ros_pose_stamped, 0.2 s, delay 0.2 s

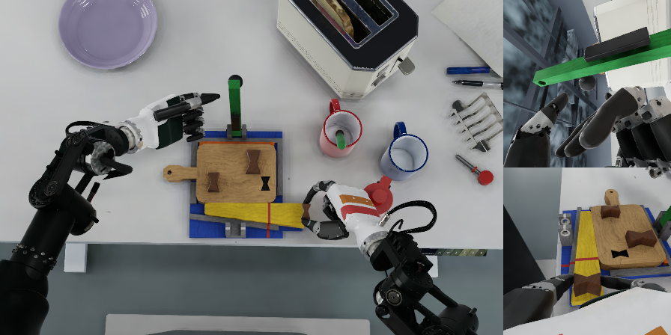R 355 -126 94, 6 81 -58, 100 -6 2, 24, tips -50 108 195, -57 155 213, -54 106 159, -75 108 152, -95 111 146. L 538 37 165, 55 -80 26, 37 -5 -93, 42, tips 34 105 189, 38 179 197, 42 129 142, 58 138 132, 77 145 123. Camera 166 -37 1260, 22 1 -97, 3 -100 0
right_pose: {position: {x: 0.3552, y: -0.1265, z: 0.0945}, orientation: {x: -0.644, y: -0.611, z: -0.342, w: 0.308}}
right_gripper: {position: 0.0242}
right_thumb: {thumb_x: -0.0501, thumb_y: 0.1082, thumb_z: 0.1950}
right_index: {index_x: -0.0570, index_y: 0.1547, index_z: 0.2128}
right_middle: {middle_x: -0.0545, middle_y: 0.1062, middle_z: 0.1585}
right_ring: {ring_x: -0.0750, ring_y: 0.1076, ring_z: 0.1516}
right_little: {little_x: -0.0955, little_y: 0.1112, little_z: 0.1457}
left_pose: {position: {x: 0.5383, y: 0.0375, z: 0.1652}, orientation: {x: -0.098, y: 0.599, z: -0.719, w: 0.337}}
left_gripper: {position: 0.0425}
left_thumb: {thumb_x: 0.0338, thumb_y: 0.1048, thumb_z: 0.1887}
left_index: {index_x: 0.0379, index_y: 0.1794, index_z: 0.1970}
left_middle: {middle_x: 0.0422, middle_y: 0.1288, middle_z: 0.1418}
left_ring: {ring_x: 0.0576, ring_y: 0.1379, ring_z: 0.1321}
left_little: {little_x: 0.0770, little_y: 0.1454, little_z: 0.1228}

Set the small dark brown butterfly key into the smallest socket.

right_pose: {position: {x: 0.3871, y: -0.0856, z: 0.0814}, orientation: {x: -0.629, y: -0.617, z: -0.344, w: 0.325}}
right_gripper: {position: 0.0000}
right_index: {index_x: -0.0570, index_y: 0.1545, index_z: 0.2128}
left_pose: {position: {x: 0.5382, y: 0.0373, z: 0.1652}, orientation: {x: -0.099, y: 0.599, z: -0.719, w: 0.337}}
left_gripper: {position: 0.0420}
left_thumb: {thumb_x: 0.0339, thumb_y: 0.1056, thumb_z: 0.1887}
left_index: {index_x: 0.0380, index_y: 0.1787, index_z: 0.1969}
left_ring: {ring_x: 0.0576, ring_y: 0.1379, ring_z: 0.1320}
